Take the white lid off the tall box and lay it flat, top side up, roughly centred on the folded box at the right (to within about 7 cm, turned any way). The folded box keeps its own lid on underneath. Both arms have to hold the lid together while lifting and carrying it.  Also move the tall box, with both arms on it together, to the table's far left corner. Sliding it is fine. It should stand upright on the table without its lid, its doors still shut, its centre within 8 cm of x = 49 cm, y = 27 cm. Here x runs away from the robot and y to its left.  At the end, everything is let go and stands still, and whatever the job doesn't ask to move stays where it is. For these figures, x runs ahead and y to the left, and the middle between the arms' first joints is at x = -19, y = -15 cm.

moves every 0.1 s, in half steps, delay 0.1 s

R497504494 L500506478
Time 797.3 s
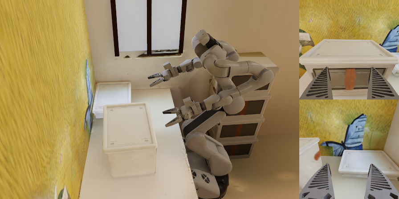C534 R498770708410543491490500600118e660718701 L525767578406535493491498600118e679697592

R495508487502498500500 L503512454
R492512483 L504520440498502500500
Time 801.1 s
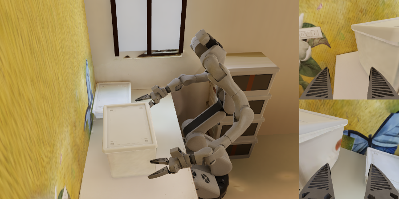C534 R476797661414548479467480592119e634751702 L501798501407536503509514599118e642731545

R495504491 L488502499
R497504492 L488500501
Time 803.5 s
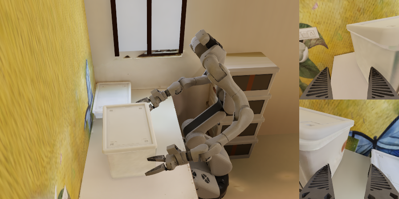C534 R475798650414547480466477591118e630753697 L497799506407536502508516598118e642732546

R482502460498496500500 L488498483
R476502455498494500500 L486498476500498500500
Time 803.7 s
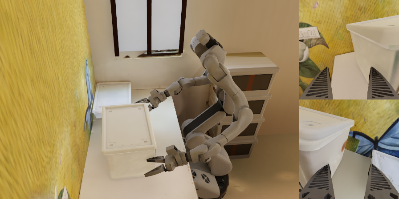C534 R473798648414547480466477591118e628754696 L496799504407537502508516598118e640733545

R473502451496494498500 L485496472
R471500449496494498500 L483494472502498502500
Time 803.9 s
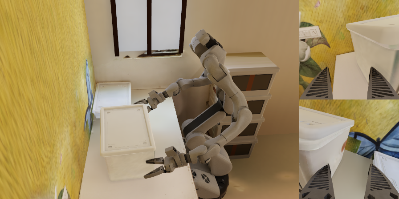C534 R470798645414547479465477591117e625755694 L495800501407537500507516598117e639733544

R471498449498494500500 L481494472
R469498449498492500500 L481494472502498502500
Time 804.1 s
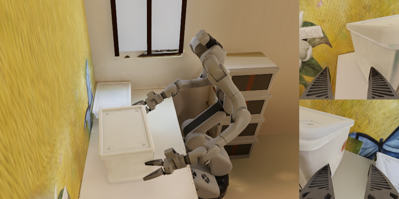C534 R467799641415548478464477590117e621757692 L493800498407537499506516599117e637733543

R469498449498492500500 L480494476
R469498449498494500500 L480494478502498502500
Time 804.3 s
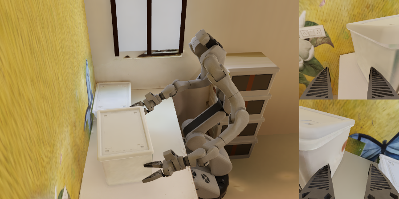C534 R463799637415548476462477590117e617758690 L492800494407537498504516599117e634734542

R471498447498494500500 L480494476500498502500
R471496447496494500500 L480494476500498500500
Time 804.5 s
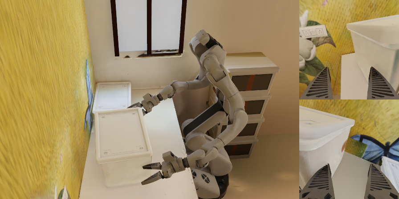C534 R460799633416548475461477589117e613759688 L491800491407537497503516599117e632734541

R472496445496494500500 L478494476502498500500
R472496443496494498500 L479494474
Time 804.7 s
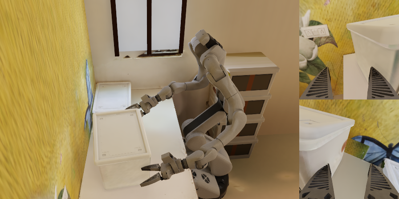C534 R457799629416547475460477589117e609760685 L489799487407537495501516599117e630734540

R472496441496494498500 L477494471502500502500
R472496441496494500500 L475494471
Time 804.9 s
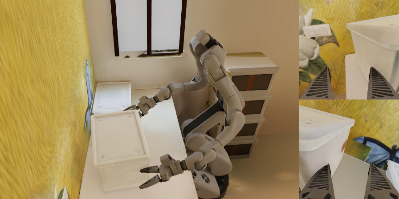C534 R453799625416548474459477588117e605760683 L487800484407537494500515599117e627734539

R474494441496494500500e453506489 L473492471500500502500
R476494441496494500500e453504491 L473490469
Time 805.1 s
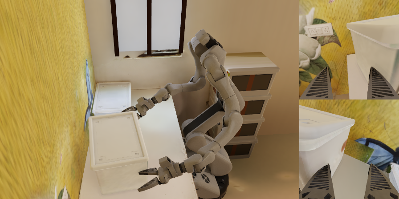C534 R450799621417548473458477588117e601760681 L486800480407537494499515599117e624734537

R478494443 L471490471
R481494448 L472490475
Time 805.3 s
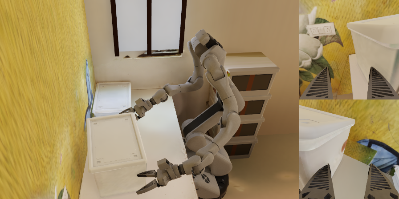C534 R447799617417548472457477588117e597761680 L484800476408538493499515599117e620734536

R487494454 L476490481
R492494461 L479490488
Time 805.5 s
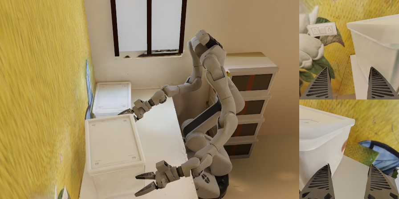C534 R445799614417548472457477587117e594760678 L482800473408538493499515599117e616734534

R494492463e474504503 L481490490
R496492465e473506507 L485490492
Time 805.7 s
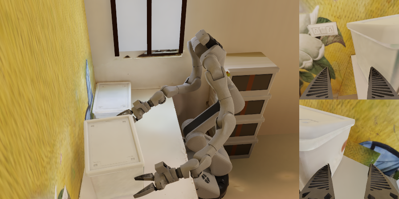C534 R444799611417548472457477588117e592760677 L480800470408538493498515599117e613734534

R495492473 L486490499
R498494478 L487490505
